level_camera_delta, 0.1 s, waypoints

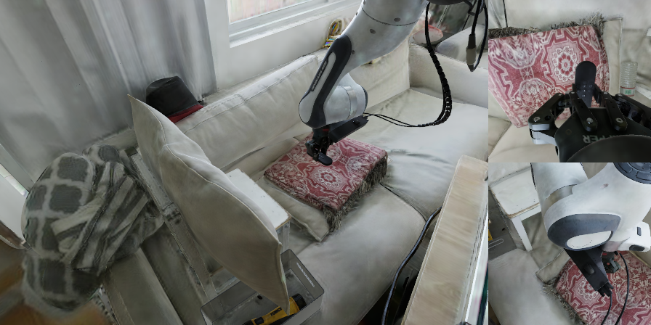R 238 675 718, 3 100 -2, -82 1 -57, 37. Camera 925, -4 69 72, 100 6 0

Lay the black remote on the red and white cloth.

R538529564498498508464
